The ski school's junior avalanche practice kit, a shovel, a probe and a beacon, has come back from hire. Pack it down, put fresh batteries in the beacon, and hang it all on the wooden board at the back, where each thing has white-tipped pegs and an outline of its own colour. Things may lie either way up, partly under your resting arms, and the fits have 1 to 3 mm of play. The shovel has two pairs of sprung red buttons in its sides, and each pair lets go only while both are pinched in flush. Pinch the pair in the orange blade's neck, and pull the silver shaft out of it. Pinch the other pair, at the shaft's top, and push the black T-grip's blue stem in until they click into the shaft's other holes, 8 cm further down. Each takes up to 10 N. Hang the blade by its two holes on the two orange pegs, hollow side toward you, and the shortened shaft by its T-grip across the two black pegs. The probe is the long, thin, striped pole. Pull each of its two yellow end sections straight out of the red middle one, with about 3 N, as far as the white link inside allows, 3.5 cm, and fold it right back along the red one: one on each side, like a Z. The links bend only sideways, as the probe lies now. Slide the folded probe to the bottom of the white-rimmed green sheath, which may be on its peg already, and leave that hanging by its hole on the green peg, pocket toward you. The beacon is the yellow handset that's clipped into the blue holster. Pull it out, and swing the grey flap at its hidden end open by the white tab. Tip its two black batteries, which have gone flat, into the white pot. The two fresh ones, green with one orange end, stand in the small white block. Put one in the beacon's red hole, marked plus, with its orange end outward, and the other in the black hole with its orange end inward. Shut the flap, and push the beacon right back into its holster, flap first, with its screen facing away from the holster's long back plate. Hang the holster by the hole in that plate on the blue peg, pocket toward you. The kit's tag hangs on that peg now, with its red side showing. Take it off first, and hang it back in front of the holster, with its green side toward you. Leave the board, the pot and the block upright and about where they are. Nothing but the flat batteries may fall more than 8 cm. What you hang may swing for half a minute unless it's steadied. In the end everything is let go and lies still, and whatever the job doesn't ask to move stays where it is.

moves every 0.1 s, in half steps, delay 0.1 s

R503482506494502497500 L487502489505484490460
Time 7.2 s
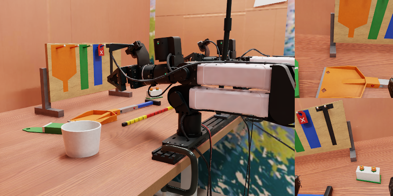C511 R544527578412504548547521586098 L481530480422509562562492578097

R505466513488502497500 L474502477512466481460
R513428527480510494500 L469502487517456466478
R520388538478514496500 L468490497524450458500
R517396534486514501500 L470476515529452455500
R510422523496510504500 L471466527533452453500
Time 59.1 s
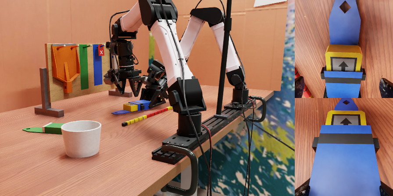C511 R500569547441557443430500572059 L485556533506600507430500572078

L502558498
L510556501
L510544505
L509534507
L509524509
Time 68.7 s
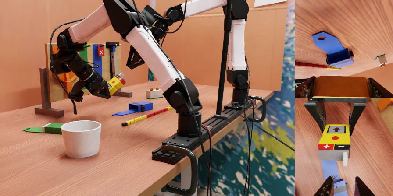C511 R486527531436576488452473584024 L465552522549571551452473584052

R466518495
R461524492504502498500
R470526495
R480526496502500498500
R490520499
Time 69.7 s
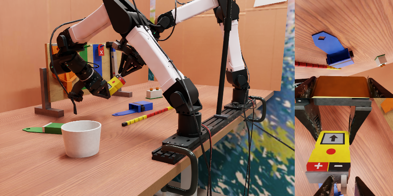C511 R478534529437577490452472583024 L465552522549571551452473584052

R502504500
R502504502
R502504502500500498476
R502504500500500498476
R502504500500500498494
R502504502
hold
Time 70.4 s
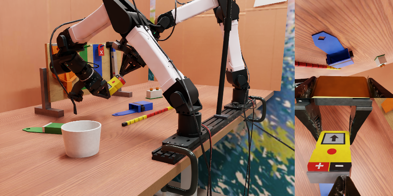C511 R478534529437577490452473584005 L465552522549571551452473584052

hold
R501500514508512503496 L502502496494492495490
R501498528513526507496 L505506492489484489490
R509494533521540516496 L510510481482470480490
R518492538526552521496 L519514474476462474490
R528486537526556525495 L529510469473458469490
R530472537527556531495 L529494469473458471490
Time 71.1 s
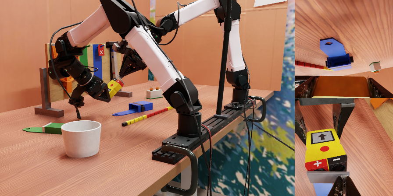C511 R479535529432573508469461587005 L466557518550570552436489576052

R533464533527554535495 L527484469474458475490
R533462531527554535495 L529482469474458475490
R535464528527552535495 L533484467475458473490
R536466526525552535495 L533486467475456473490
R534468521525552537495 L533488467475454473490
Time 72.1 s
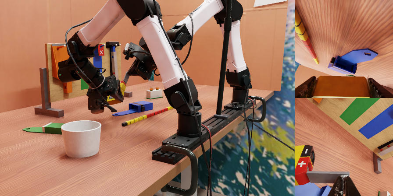C511 R487532527431536563531436570005 L477557508547571552412533535052

R513482493517528530495 L526482480484466482490
R507492489514516517495 L522484484491476489490
R505490492509508511495 L515484489497486494490
R502490496505504507495 L513486491498490496490
R504490498506504505495 L511486495500494498490
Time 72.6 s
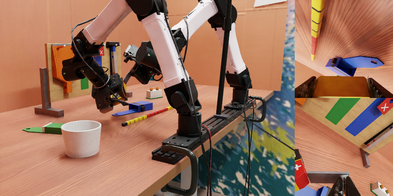C511 R488532526436526572543434562005 L479556505545572553411540521052

R504490498506502505495 L511486495500494498490
R502488498503502506495 L511486495500494498490
R504490498 L511486495
R504492500 L508488497
R504494502 L506492501
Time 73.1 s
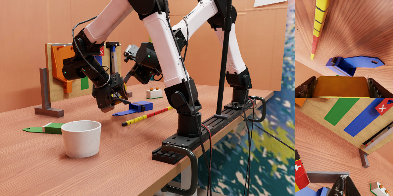C511 R488531525436524573545434560005 L480555505544572553411541519052

R502498502 L506496501
L504496500
L504498502
L502498502
R502500504
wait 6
R502500502500500498517
R502500502500500498517
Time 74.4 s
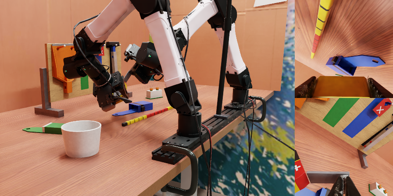C511 R488531525436523574545433560009 L480554505544572554411542518052

R500500500498500500512
L498504498
L498506498
L498506498
R500498498493502507500 L498506496
R502496496491504513500 L498504498
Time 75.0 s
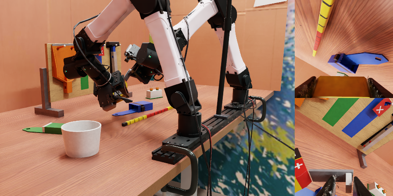C511 R489531525436523574545433559021 L481554505545570555411542519052

R514490481486504517500 L498504498
R523484466484504521500 L498504498
R528476444484502523500
R527476430484500523500
R522490440493498509500
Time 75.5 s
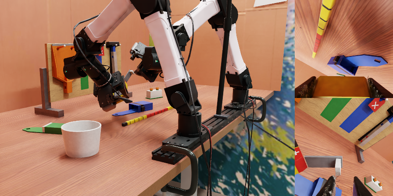C511 R496528521438524574544432559021 L481554505545571554411542519052

R517498449500494498500
R506510480502488480509 L490502481499512514490
R500518504502484464509 L480508462495524528490
R510526541499472446500 L463502432489542545490
R518524566494464437500 L447494404485554555490
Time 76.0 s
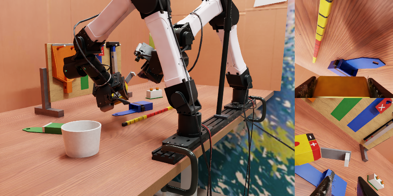C511 R498531517434531569535432564029 L480555500543576548410536525052

R523520593490456435500 L430484395484562559490
R525526597485448432500 L418476393484566561490
R525532597482444434500 L420474392481570554490
R523532593476440439500 L423474388475572548490
R521528591475440443500 L423472384472572541490
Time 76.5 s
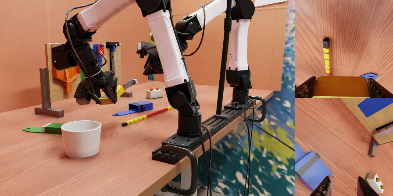C511 R502532543439561551501436577029 L469552480532591525417514554052

R519524588475438447500 L423472382468574537490
R517522590475440451500 L423474380465576529490
R513514594474442455500 L426474378462576522490
R500496599476444461500 L426478376458576514490
R494492606477446466500 L428484374455576506490
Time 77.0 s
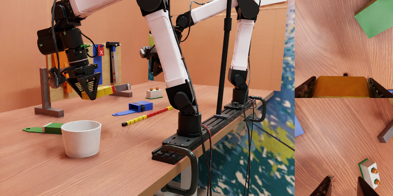C511 R511536573460587529466456583029 L457544460518598499444511582052

R497502612477450464500 L430486374454576497490
R498504618477452464500 L430482374453576491490
R495504616479458466500 L430480374451574485490
R495504614481462470500 L432478375450572481490
R494508598482470474500 L434480379450566475490
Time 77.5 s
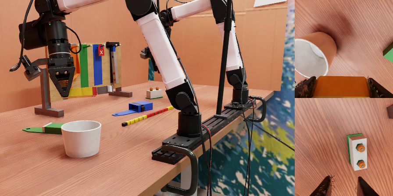C511 R516538601489599510442486581029 L445540440513595470482532593052

R495512588484476478500 L437482383452560473490
R490528561487484489500 L447502406462544478490
R484546543492490497500 L459518430472528483490
R486544517494494501500 L472534455481514488490
R487534507496496504500 L477544472486506495490
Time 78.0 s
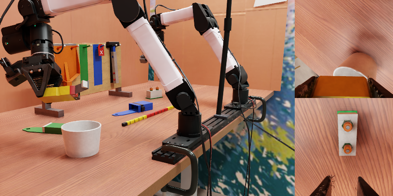C511 R517544613501600502437500577029 L438540427513587453507546588052

R490522501496496504500 L484536478490504499490
R498522496492496501500 L496530478488502499490
R498518496492498501500 L498512480489502513490
R498518496494498501500 L496494480489502531490
R496518496494498501500 L500468480490502543490
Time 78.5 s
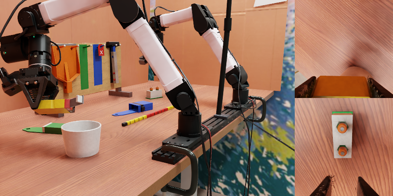C511 R516545614500600503436498577029 L435548427504588454502546589052

R496518496494498499500 L504450480489502549490
R496512496494498501500 L510448479489500549490
R496512496494498501500 L516458479489500547490
R496508496 L520462482489498545490
R498506496 L524462482489498545490
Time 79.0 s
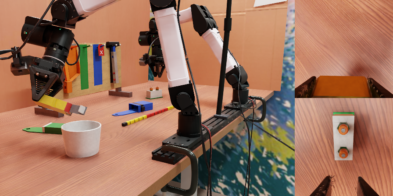C511 R516546614500600501436499577029 L436540427469584455484542590052

R498504498 L528460481489496545490
L532460481489496545490
L534460481489494545490
L536462481489494545490
L540464484491494545490
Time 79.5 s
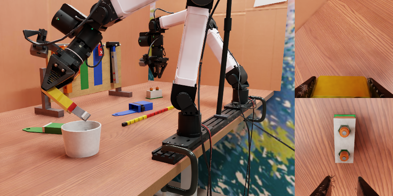C511 R516547613500600500436500576029 L441531426439566456468531590052

L544466484491494545490
L540468486492494541490
L536472485492494535490
L523486486492494519490
L513496489493494507490
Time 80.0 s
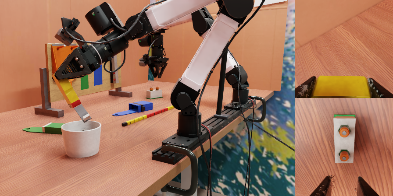C511 R516547613500600500436500576029 L448524425421543456459518590052

L505500490492494501490
L503502490492494499490
L501498490492494499490
L501498490492494497490
L499498490492494497490
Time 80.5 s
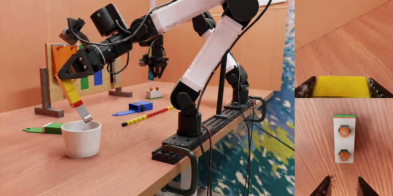C511 R516547613500600500436500576029 L449524425421542455459518589052

L499498490494494499490
L499500494
L498502496
L498504500
hold
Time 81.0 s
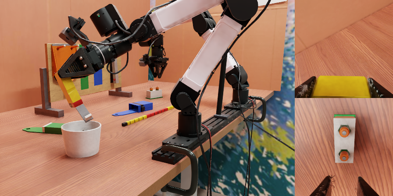C511 R516547613500600500436500576029 L449524424422541452457521588052

hold
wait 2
R496510498 L498484502
R495522493 L498472500
R495546491500498498500 L498448500
R500568484 L494420501
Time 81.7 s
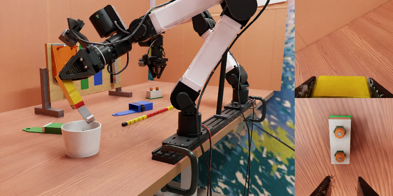C511 R515549614498600501436498576029 L450524424424544452458523588052

R506568484496498496500 L494422501501502508490
R508562485497498494500 L496438500503500510490
R509546487497498494500 L498460500501500508490
R509536493 L498470502501502506490
R509524493 L500472500501500506490
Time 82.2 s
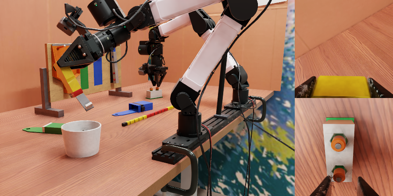C511 R515558614498600501436499576029 L449518424424543452458523588052

R507520491 L500470500501500506490
R507516491 L498470500501500506490
R507514491 L498470500501500508490
R507514491 L498476500501500506490
R505514488 L500486500
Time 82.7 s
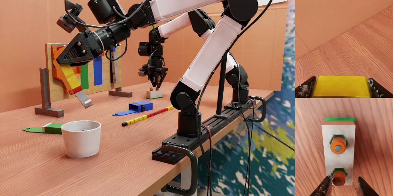C511 R515560614499600500436499576029 L449515424423541452457522588052

R505510492500500498470 L500492500
R502506496500500498470
R502502496500500500488
R500502498500500500488
R502502496500500500488
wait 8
R494480503504500502490 L505504513514494501490
R487458509505500507490 L510508523526484501490
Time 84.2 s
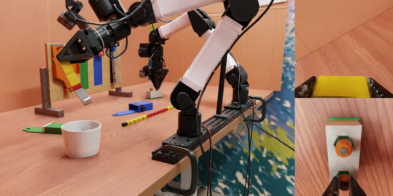C511 R516561613500600500436500576013 L449515424423543452457521588052

R485432509505500507490 L514520558541480492490
R481408512507500509490 L516530582550476485490
R481398514509500511490 L519544608553478471490
R483398510509500511490 L522548621556478463490
R480398502505502513490 L527550633556478457490
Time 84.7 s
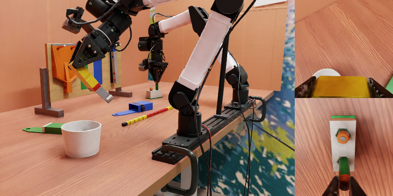C511 R516550614500600500436500576013 L456521443440571462457511589052

R475398493501504514490 L532556644557480449490
R466408456488512523490 L538560648556482445490
R460422422475520530490 L543560651554484441490
R460428377460528534490 L551558650552484437490
R461414349456532540490 L556556648551486433490
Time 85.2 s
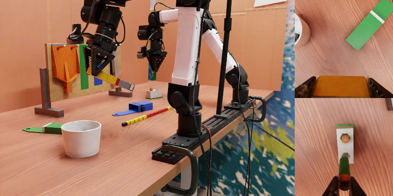C511 R512538606493599491441503581013 L463529471474595485453500588052

R466406338454534542490 L558552646551486431490
R468406336452534541490 L562550647549486429490
R474412339448536537490 L562546647549486429490
R480418339445536533490 L562544649549486429490
R483422344449532529490 L562540645547486428490
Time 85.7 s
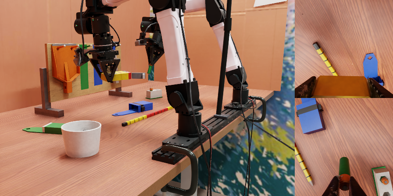C511 R507527577468590470455513588013 L471536499512598515446494584052

R487426348451530527490 L562536645547486426490
R487446372463522525490 L562534643548486424490
R488470396472514517490 L558532642548484424490
R487494428483506510490 L555534636544486426490
R487510448491502505490 L551534632541486428490
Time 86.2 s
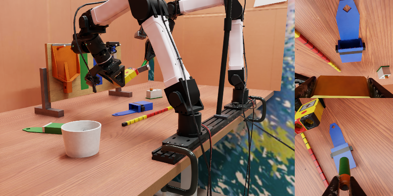C511 R502523555451578461461521590013 L479544526546578543438493578052

R493500467495500506490 L540540598529492447490
R498488478497498506490 L530542567516496461490
R501480488497500506490 L521528534507498475490
R499478490497500506490 L512516519504496480490
R501478488497500506490 L511512509504496484490
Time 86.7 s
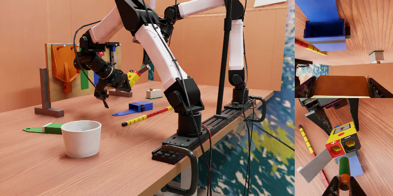C511 R501526552452578459461522589013 L483550539557564552436495576052

R501478490497500506490 L509512507501498486490
R501478490497500506490 L512514505499498486490
R501482492 L512514503499498486490
R501486492 L510514503499498488490
R501494494 L510510501499500492490
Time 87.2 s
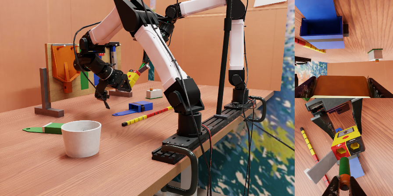C511 R501524551450576459461522589013 L483551540559561554435496576052

L508508499
L506506499
L504504496
L502506496
L502506496
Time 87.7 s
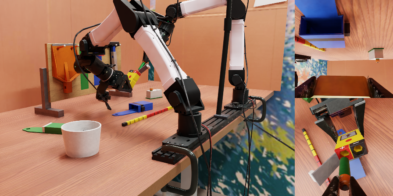C511 R501524551450576458460522589013 L484551540560560554435497576052

L502506496
L502504496
L502504496
L500504498
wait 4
R496504500504502498490
R492510499506504497490
R490514497507504495490
R490516501505504494490
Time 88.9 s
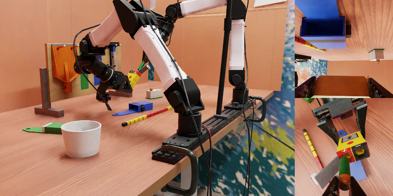C511 R500524549450576459460521589013 L484551540560560553435498576052

R490518503504504496490
R490518503
R494522503503502494490
R497520506503502494490
R497520510503504494490
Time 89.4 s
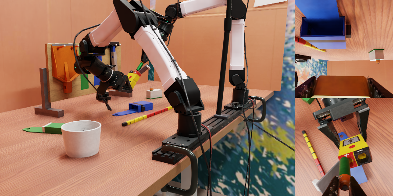C511 R499524548449576459459520589013 L484551540560560553435498576052

R497520510503504494490
R497518510503504494490
R497518510503502494490
R497516508503502494490
R497514506
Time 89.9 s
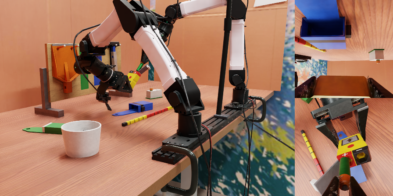C511 R499525548450577460460520589013 L484551540560560553435498576052

R500506504
hold
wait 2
R498502498
R496506498
R494512495
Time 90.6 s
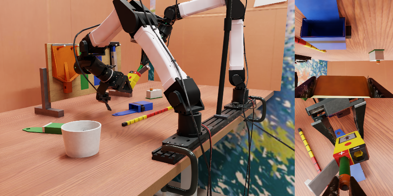C511 R499526549450578461461520590013 L484552540560560553435498576052

R493514493
R493516493
R491518491 L502496500
R489518489 L504494502
R491518489 L506492505
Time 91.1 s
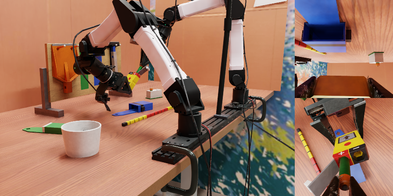C511 R498528548450577461461520590013 L483552539559561553434498575052

R491520491 L506492505
R493518493 L504494502
R493514493
R493514493
R493514493
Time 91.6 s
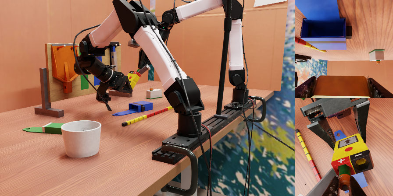C511 R496531547451578461461520590013 L484552540560560553435498576052

R495512493
R498508498
R500504498
R500504498
R500504498
R500504498
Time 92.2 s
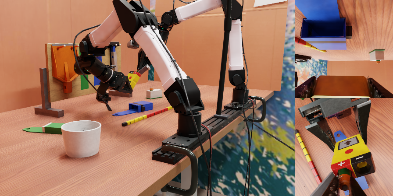C511 R495532546451578461461520590013 L484552540560560553435498576052

hold
hold
hold
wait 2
R500498500500500500514 L506502497496496496490
R500498500500500500509 L517508494491494491490
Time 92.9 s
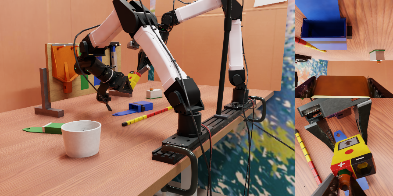C511 R495532546451578461461520590015 L484552540560560553435499576052

R502494504500500500506 L519506494491494493490
R503490506500498502500 L516498498496496496490
R517470516 L506490501
R530448525500496504500 L500486502
R538438544501500514508 L498486504
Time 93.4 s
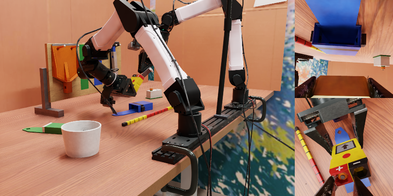C511 R499534547456580460462523590022 L488555538562559551434505575052

R534426562501504528508 L498486504
R544458579502512538505 L498486504
R554506588502518540500 L498488504
R563540593500520536500 L498488502
R565548591498520536500 L500494500
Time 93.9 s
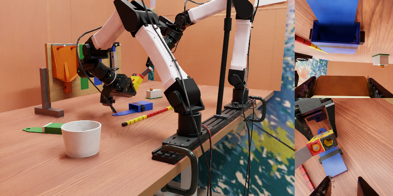C511 R507531566433569472472512595030 L487554539561560552433504574052

R565544591498522538500
R566542589498522538500
R564542587498522538500
R562544587496522536500
R558552582495522530500
